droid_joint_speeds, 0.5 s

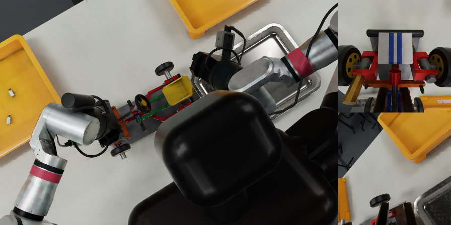R joints -59 -72 83 -133 6 70 60, 345 -198 165, 71 6 -70, -45 -72 -52, 20. L joints -52 47 -41 -102 65 78 -47, 323 96 127, -3 -34 -94, 100 -9 -1, 18. Camera 89 63 1285, 15 -9 -98, -53 -85 0

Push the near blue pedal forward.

[0.00, 0.00, 0.00, 0.00, 0.00, 0.00, 0.00, 0.61, -0.03, 0.11, 0.09, -0.13, 0.11, 0.10, -0.04, 0.62]
